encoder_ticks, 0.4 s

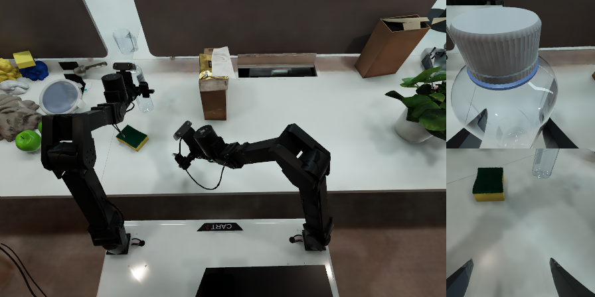R joints 52 115 61 19 0 -2, 317 116 68, 49 68 -55, 81 -59 0, 84. L joints 1 108 67 20 5 2, 551 296 144, 91 -7 -40, -7 -100 1, 53. Camera -156 -20 835, 51 -1 -86, -2 -100 0
2640,3356,2738,2266,2044,2030,84,2060,3273,2808,2270,2104,2072,53

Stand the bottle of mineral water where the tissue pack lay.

2639,3355,2738,2267,2044,2029,85,2060,3251,2821,2280,2103,2071,36
